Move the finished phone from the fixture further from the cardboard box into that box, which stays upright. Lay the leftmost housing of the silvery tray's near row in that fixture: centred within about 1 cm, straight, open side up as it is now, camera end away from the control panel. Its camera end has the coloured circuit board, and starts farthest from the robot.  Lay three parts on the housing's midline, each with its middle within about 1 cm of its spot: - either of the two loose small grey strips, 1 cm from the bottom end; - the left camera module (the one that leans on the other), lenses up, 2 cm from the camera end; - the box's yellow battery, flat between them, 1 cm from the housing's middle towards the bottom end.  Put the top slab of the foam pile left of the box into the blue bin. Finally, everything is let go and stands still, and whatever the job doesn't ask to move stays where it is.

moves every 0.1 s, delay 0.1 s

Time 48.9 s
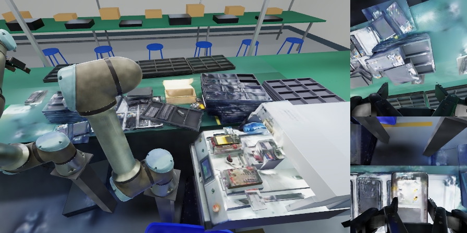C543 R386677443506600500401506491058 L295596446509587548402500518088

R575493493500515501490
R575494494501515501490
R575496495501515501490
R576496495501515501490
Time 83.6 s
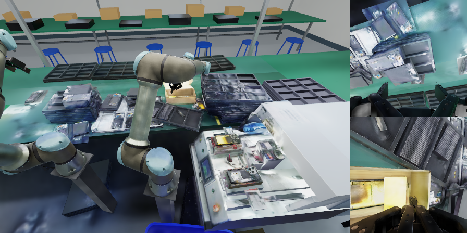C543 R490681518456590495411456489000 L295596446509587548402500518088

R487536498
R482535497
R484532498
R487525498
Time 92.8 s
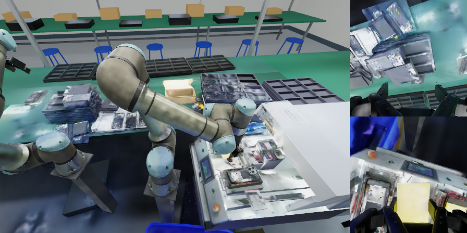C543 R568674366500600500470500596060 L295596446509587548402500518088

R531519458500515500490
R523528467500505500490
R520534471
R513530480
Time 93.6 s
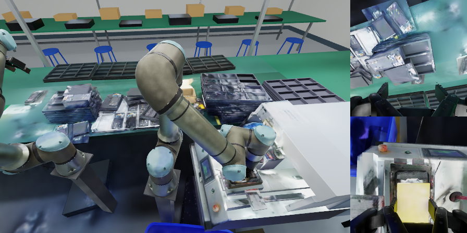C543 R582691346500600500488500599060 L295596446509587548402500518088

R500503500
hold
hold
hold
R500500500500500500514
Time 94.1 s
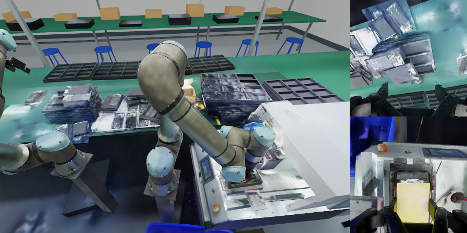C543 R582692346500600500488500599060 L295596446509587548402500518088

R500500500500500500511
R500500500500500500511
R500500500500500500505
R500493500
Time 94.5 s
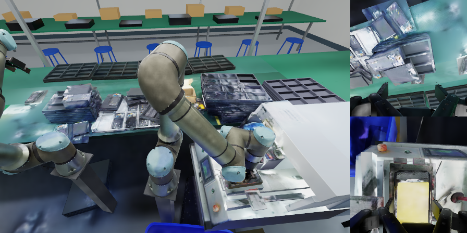C543 R582692346500600500488500599071 L295596446509587548402500518088

R500487500
R496475505
R492470511
R481462526
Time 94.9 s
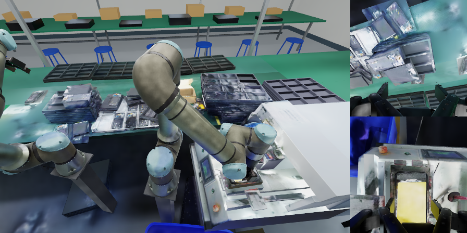C543 R581686347499600500488500599071 L295596446509587548402500518088

R474460536
R464466549
R460474555
R455486561
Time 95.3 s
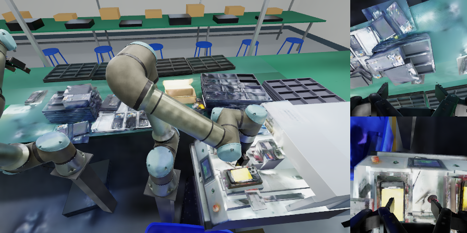C543 R571673361500600500489500599071 L295596446509587548402500518088

R454490562
R454494562
R454493562
R454494562
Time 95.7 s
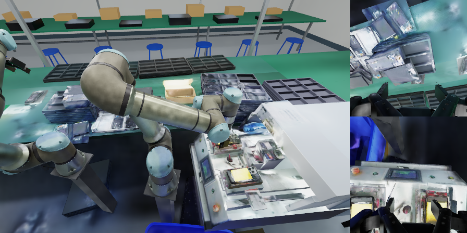C543 R555670384500600500488500599071 L295596446509587548402500518088

R454494562
R455493562
R454493562
R454493562
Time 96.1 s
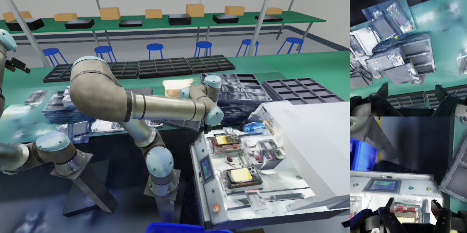C543 R538667407500600500488500599071 L295596446509587548402500518088

R453494562
R452495561
R451495560
R450496559501491499500
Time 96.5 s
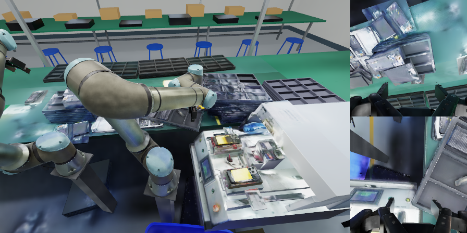C543 R521665430500600500488500599071 L295596446509587548402500518088

R449497559502482498500
R448498558503474498500
R447498557503472498500
R446499556503470498500
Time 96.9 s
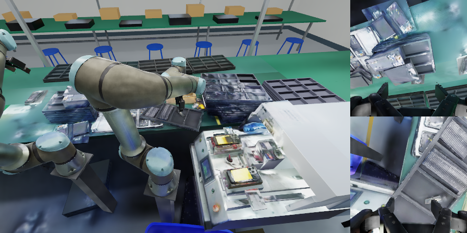C543 R502664451501600502466498594071 L295596446509587548402500518088

R444499555503470498500
R444500554502470497500
R443500554502470497500
R444501554502470497500
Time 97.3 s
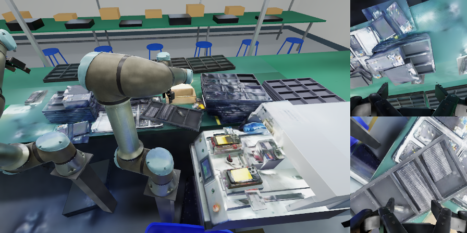C543 R482664471503600506433497575071 L295596446509587548402500518088

R444500554503470498500
R444501554503470498500
R444500554503470498500
R443501554503470498500
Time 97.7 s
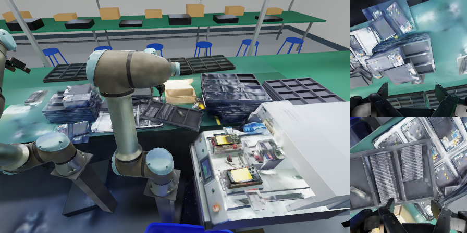C543 R462664491503599511410498544071 L295596446509587548402500518088

R443500554503470498500
R444503554502471498500
R446505556502471498500
R451512558501482499500
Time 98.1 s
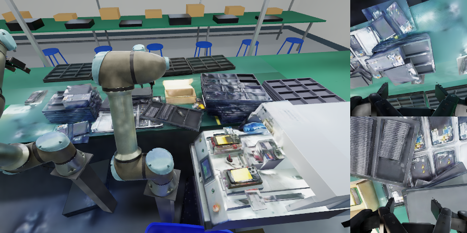C543 R442665512500599515400499508071 L295596446509587548402500518088

R456517560501492499500
R465520556
R471519550
R481514535
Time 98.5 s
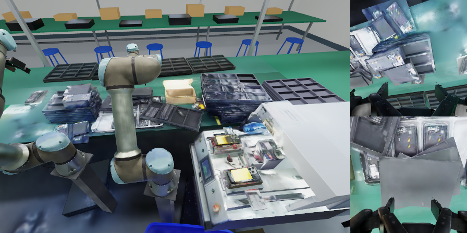C543 R427670533500599516400500496071 L295596446509587548402500518088

R486510523
R495505509
R497503504
hold
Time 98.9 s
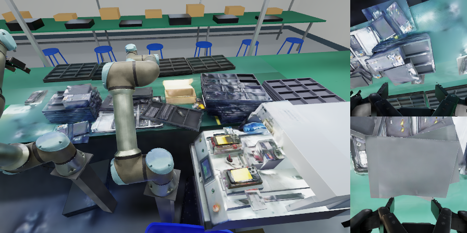C543 R422673541500599516400500496071 L295596446509587548402500518088

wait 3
R500505504498500500500
R500510508497500500500
R500518516494501500500
R500524521493501500500
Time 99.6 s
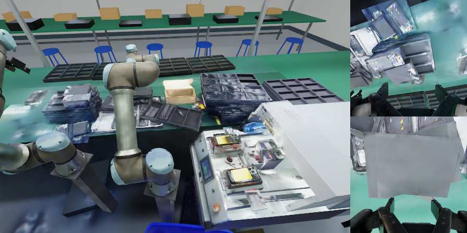C543 R422676543500599513400500496071 L295596446509587548402500518088

R500525517492501500500
R500524509492500500500
R501517499493500500500
R501513496495500500500
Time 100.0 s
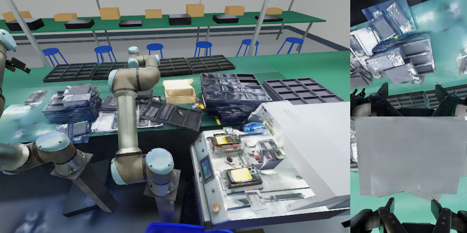C543 R422684547500600503400500497071 L295596446509587548402500518088

R501505490
R501501487
R501497483
R500494482
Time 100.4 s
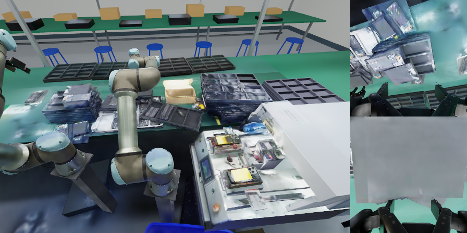C543 R423687544500600500400500497071 L295596446509587548402500518088

R500496480
R500496480
R501496481
R500496482
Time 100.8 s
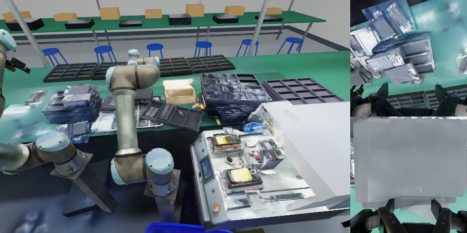C543 R423686537500600500400500497071 L295596446509587548402500518088

R500489489
R500481496
R500477497501503502500
R501478493503505504500
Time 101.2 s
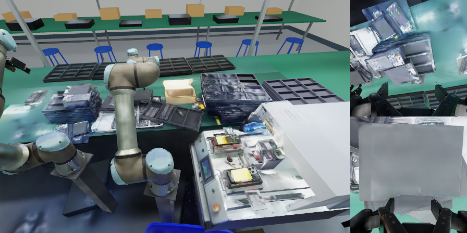C543 R423682533500600500400500497071 L295596446509587548402500518088

R502483481509514510493
R503487472513521514493
R504489461516528518488
R505488459517530519494
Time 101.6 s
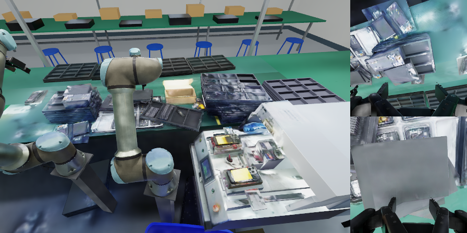C543 R423677526489599513402487516064 L295596446509587548402500518088

R505488456518531520489
R505488456519531520494
R505489457518531520489
R506491458518531520494
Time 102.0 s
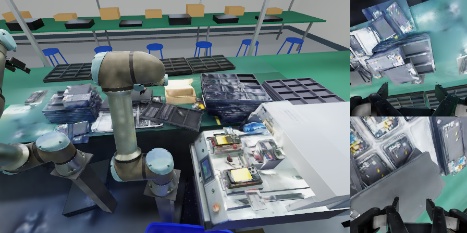C543 R425673510476588542421457544053 L295596446509587548402500518088

R505499465518531520492
R504507470518531520500
R503517479518532520500
R502524483518531520500
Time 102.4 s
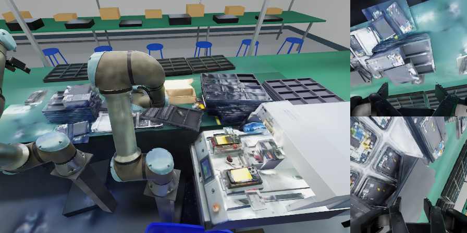C543 R426673498479568570457429556045 L295596446509587548402500518088

R502526489516528517500
R501525490514524515500
R501517494509516510500
R500512495506510507500
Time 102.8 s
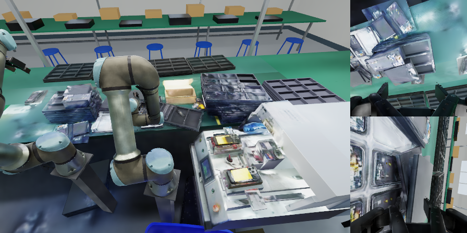C543 R427682494494549587492413549045 L295596446509587548402500518088

R501504499502504503500
hold
hold
hold
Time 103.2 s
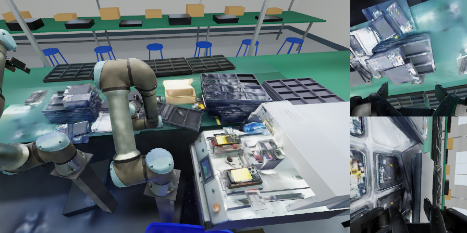C543 R427684493497546589498411546045 L295596446509587548402500518088

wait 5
R499500504
R499500508
R499502515
R499504519500499500500
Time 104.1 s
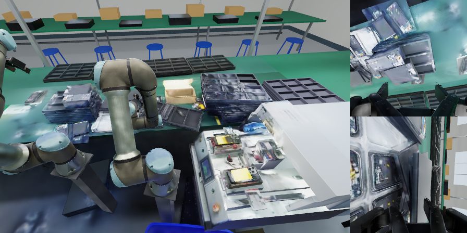C543 R427683495497546589499411546045 L295596446509587548402500518088

R499505521
R499504521
R499504517500499500500
R499503514
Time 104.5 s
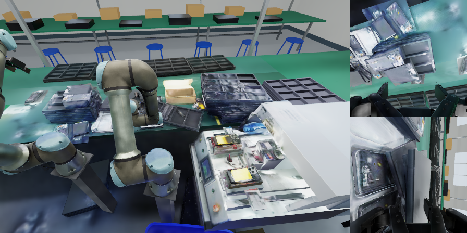C543 R427684503496545589498411545045 L295596446509587548402500518088

R499504507499499500479
R500503503499500500479
R500498500499500500477
R500492501500500500492
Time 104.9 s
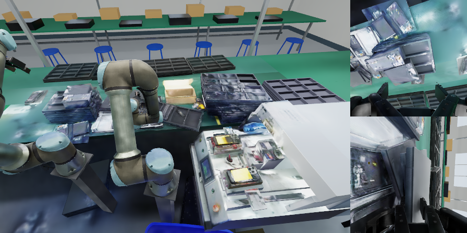C543 R426684505495546589498411545029 L295596446509587548402500518088

R500487501500500500490
R500487501500500500492
R500484501500500500488
R500485502499500499490
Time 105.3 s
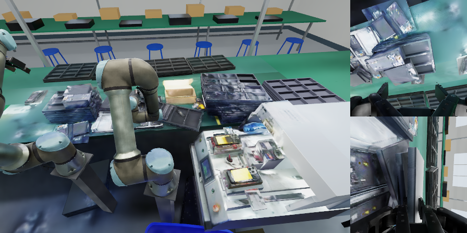C543 R426679506495545589498411545021 L295596446509587548402500518088

R500484503499500499485
R500484505499500500487
R500485504500500500483
R500487504500500500485
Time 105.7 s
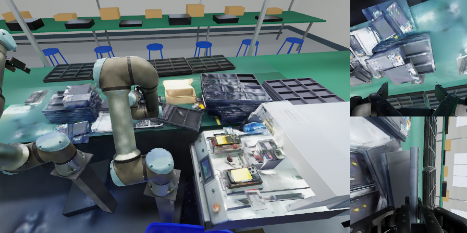C543 R426673507495546589498411545014 L295596446509587548402500518088

R500492502500500500486
R500497501500500500486
hold
hold
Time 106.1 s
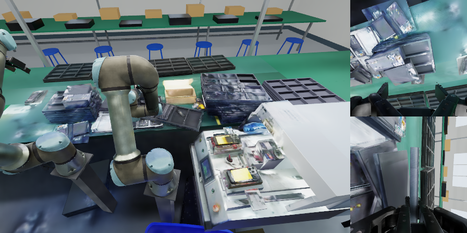C543 R426670508495545589498411545014 L295596446509587548402500518088

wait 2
R501495498
R502487497
R509475490498499500490
R516468485496499500490
R531467473489498499490
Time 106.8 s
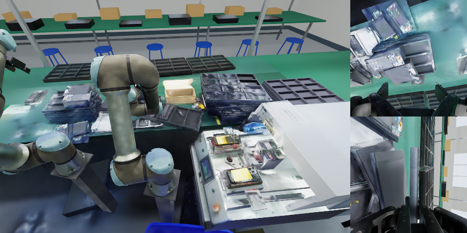C543 R428665506495547588497412547014 L295596446509587548402500518088

R542471467484498498490
R553474459479497498490
R557475456479496498490
R560478452479499499490
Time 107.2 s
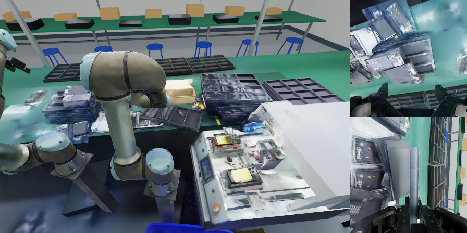C543 R444655494494564576494423564014 L295596446509587548402500518088

R560482451481502500490
R560487450483507501490
R561490450484509501490
R561494450485510501490
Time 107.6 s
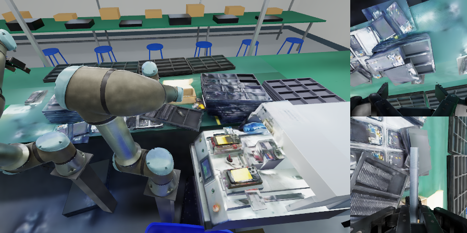C543 R466648476496581559497441581014 L295596446509587548402500518088

R561495450485509502490
R561494450486509502490
R561494449486510501490
R561494449486510501490
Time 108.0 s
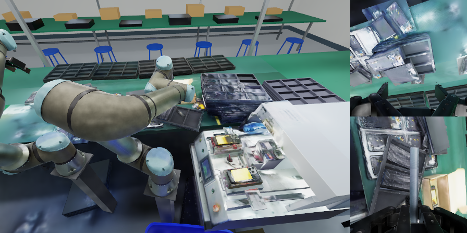C543 R488647457500590543509458590014 L295596446509587548402500518088

R561494449485510501490
R560494448485509502490
R558495447485509501490
R556495444485510501490
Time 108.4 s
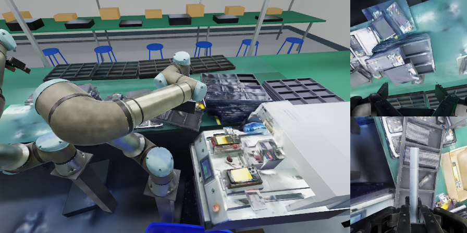C543 R510645437502597524521476595014 L295596446509587548402500518088

R554495442485510501490
R552495440490512501490
R551496439494513501490
R548496437497516501490
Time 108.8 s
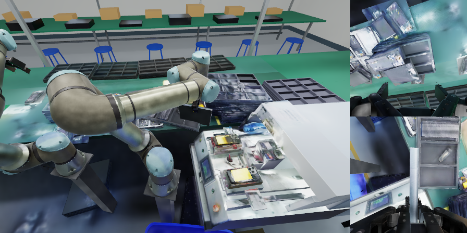C543 R530643416503600508534491593014 L295596446509587548402500518088

R545497436497516502490
R542497434498516502490
R541498433498515502490
R540497431498516501490
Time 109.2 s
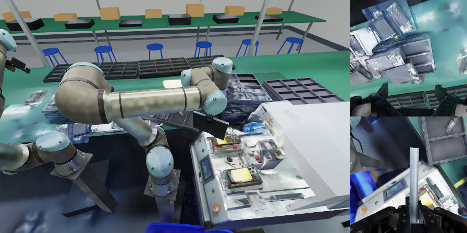C543 R546642392502600505553495585014 L295596446509587548402500518088

R539497431498516501490
R534500430498516501490
R531502428498516501490
R523506426498517501490
